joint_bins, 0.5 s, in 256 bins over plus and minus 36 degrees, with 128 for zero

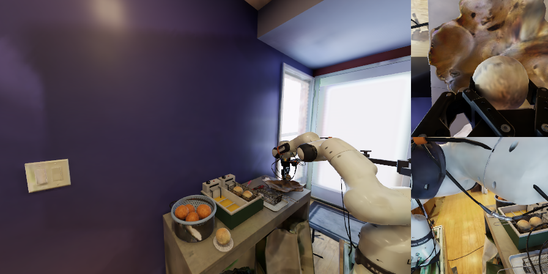R joints -46 55 -12 -61 4 119 -47, 453 -640 108, -7 -10 -99, 11 99 -11, 65. Camera 135 714 637, 70 -70 -12, -71 -71 -1

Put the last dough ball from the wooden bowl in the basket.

158 86 135 60 130 149 162 74
